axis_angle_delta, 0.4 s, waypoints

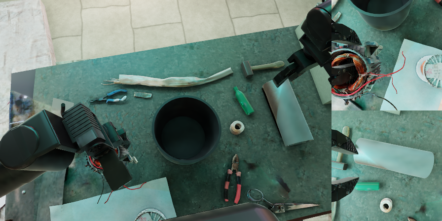R 475 -423 177, 0 0 -100, -32 95 0, 52. L 289 155 195, -1 -5 -100, -45 89 -4, 42. Camera 166 20 870, 33 -3 -94, -10 -100 0

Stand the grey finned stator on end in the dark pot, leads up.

right rotation: 0.47 -0.66 0.59 0.1; gripper: 5.3
left position: 0.4 -2.1 1.9; rotation: -0.13 -0.23 -0.97 4.0; gripper: 0.0
